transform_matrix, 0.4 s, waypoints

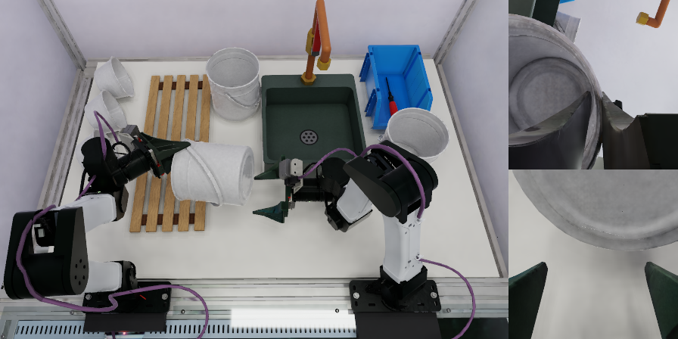R 233 3 78, 4 100 -4, 100 -3 9, 86. L 303 171 195, 63 -77 -11, 29 10 95, 7. Camera -171 1 943, 48 1 -88, 0 -100 -1
right matrix: -0.088 0.995 0.037 0.233 0.040 -0.034 0.999 0.003 0.995 0.089 -0.037 0.078; gripper: 0.086
left matrix: 0.725 0.289 0.626 0.303 0.627 0.101 -0.773 0.171 -0.286 0.952 -0.108 0.195; gripper: 0.007

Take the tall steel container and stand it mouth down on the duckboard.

right matrix: 0.013 0.994 0.106 0.244 0.085 -0.107 0.991 0.019 0.996 -0.004 -0.086 0.054; gripper: 0.087
left matrix: 0.639 0.463 0.614 0.300 0.596 0.206 -0.776 0.185 -0.486 0.862 -0.144 0.174; gripper: 0.000
